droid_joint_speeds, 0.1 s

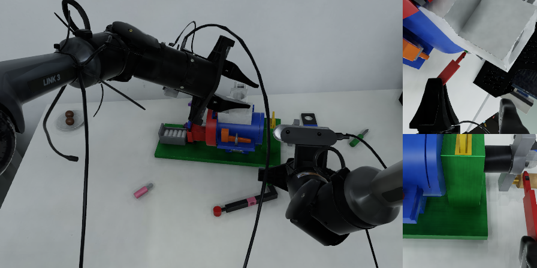R joints 45 113 -44 74 -43 -32, 374 -133 55, 80 -13 -59, -16 -99 0, 3. L joints -20 120 -94 -65 49 -21, 433 -36 182, 21 -80 -57, 50 -41 76, 28. Camera -12 20 547, 69 4 -72, 0 -100 -5

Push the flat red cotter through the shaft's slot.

[-0.02, 0.03, -0.05, 0.00, 0.01, -0.03, 1.00, 0.00, 0.00, 0.00, 0.00, 0.00, 0.00, 0.70]
